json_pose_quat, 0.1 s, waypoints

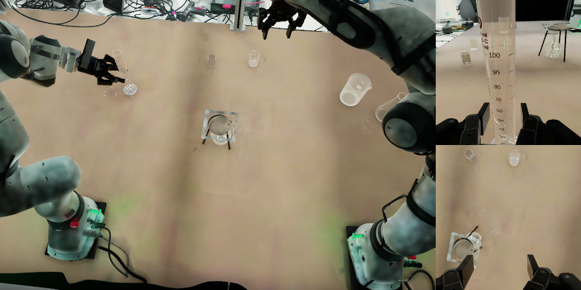R 522 -106 441, -2 3 -100, 22 -97 -3, 70. L 569 464 100, -2 -92 -38, -100 2 0, 44. Camera -230 22 1211, 43 2 -90, 9 -100 2
{"right": {"position": [0.522, -0.106, 0.441], "rotation": [0.016, -0.994, -0.111, 0.009], "gripper": 0.070}, "left": {"position": [0.569, 0.464, 0.100], "rotation": [0.398, 0.582, -0.593, 0.389], "gripper": 0.044}}

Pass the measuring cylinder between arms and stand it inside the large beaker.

{"right": {"position": [0.521, -0.110, 0.445], "rotation": [-0.002, -0.995, -0.098, -0.001]}, "left": {"position": [0.569, 0.463, 0.099], "rotation": [0.398, 0.582, -0.594, 0.388], "gripper": 0.000}}
